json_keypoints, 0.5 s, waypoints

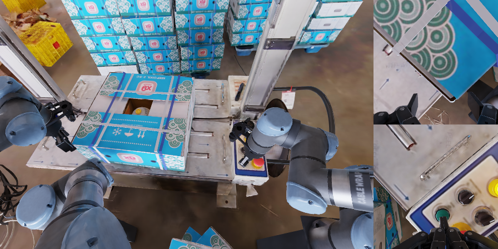R 254 -187 85, 9 1 -100, 77 -64 7, 1. L 242 515 159, 5 0 -100, -73 -68 -4, 78. Camera -78 1 789, 57 8 -82, 9 -100 -3
{"right": {"points": [243.4, -187.9, 204.2, 246.5, -180.4, 84.0, 262.5, -193.8, 85.4]}, "left": {"points": [235.5, 515.2, 279.3, 205.9, 481.4, 157.7, 277.4, 548.2, 161.2]}}

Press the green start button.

{"right": {"points": [245.0, -188.3, 192.5, 248.3, -181.3, 72.3, 263.9, -194.4, 73.7]}, "left": {"points": [235.5, 515.2, 279.2, 206.1, 481.4, 157.6, 277.3, 548.1, 161.0]}}
